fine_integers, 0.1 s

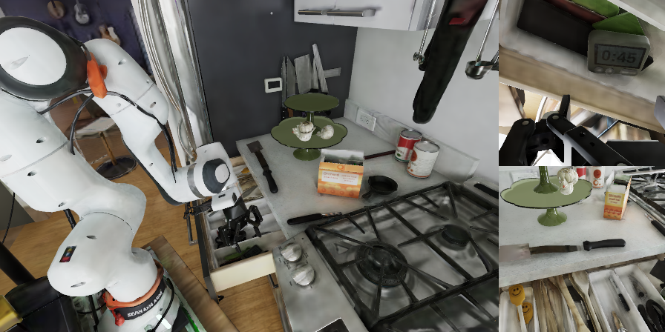R 312 -58 -53, -1 -41 -91, 100 1 -2, 83. Camera 28 -482 592, 50 66 -56, 75 -65 -10
31208,-5786,-5258,19731,20120,-4502,8350

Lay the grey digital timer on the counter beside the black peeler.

32198,-4853,-6292,19847,20197,-4135,8349
